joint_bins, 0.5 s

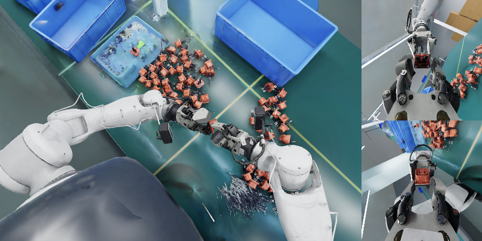R joints 0 -49 2 -95 72 32 44, 387 31 326, -14 85 -51, -18 -53 -83, 37. L joints 76 -63 -61 -86 116 13 62, 384 57 310, 24 -84 49, -18 -53 -83, 42. Camera 203 -10 1034, 17 19 -97, 74 -68 0

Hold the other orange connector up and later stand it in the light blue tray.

128 128 128 128 128 128 128 120 128 128 128 128 128 128 128 0
